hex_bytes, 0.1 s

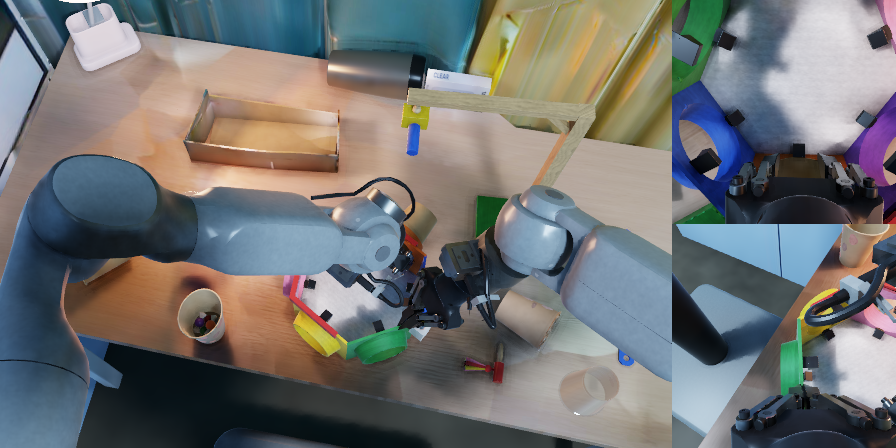R 99 991 278, -44 88 -15, -32 -1 95, 4. L 92 1063 419, 20 95 23, -76 0 66, 45. Camera 1089, 0 91 41, 100 0 0

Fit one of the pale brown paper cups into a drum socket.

800800800800800800FFF7DB8027A080080080081E
